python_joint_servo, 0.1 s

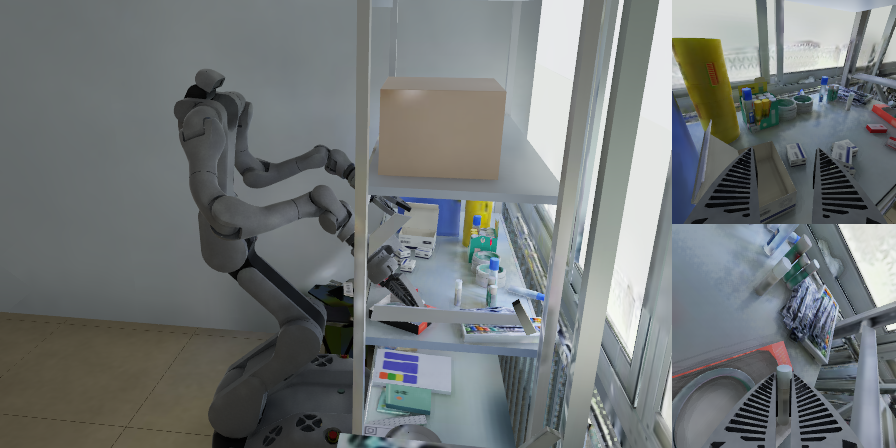R joints -65 -50 -32 -112 4 -72 7, 399 -390 49, 69 -26 -67, 41 -62 66, 16. L joints 90 24 -6 -121 -11 45 -35, 359 163 137, 76 -51 -41, -56 -83 0, 78. Base. Camera 308 -1878 828, -9 94 -34, 100 9 0
right.servo_j([-1.136, -0.869, -0.558, -1.949, 0.071, -1.258, 0.122])
right.gripper.move(0.016)
left.servo_j([1.579, 0.411, -0.109, -2.106, -0.198, 0.787, -0.615])
left.gripper.move(0.078)
base.move(0.000, 0.000, 0.000)

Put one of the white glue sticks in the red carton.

right.servo_j([-1.141, -0.864, -0.560, -1.938, 0.069, -1.248, 0.117])
right.gripper.move(0.000)
left.gripper.move(0.080)
